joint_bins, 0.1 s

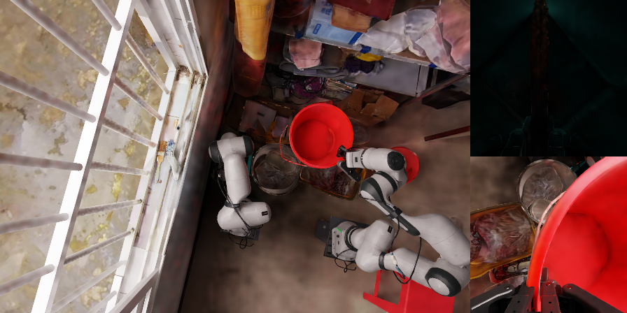R joints 72 -38 -37 -137 -15 120 -108, 380 -64 807, 10 27 -96, 44 85 28, 5. L joints 23 74 2 -131 2 204 61, 287 454 124, -2 0 -100, -64 -77 1, 21. Camera 138 382 2176, 9 3 -100, 22 -98 -1

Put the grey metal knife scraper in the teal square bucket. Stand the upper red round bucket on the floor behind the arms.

128 131 129 130 131 128 127 0 128 132 128 133 128 127 128 0
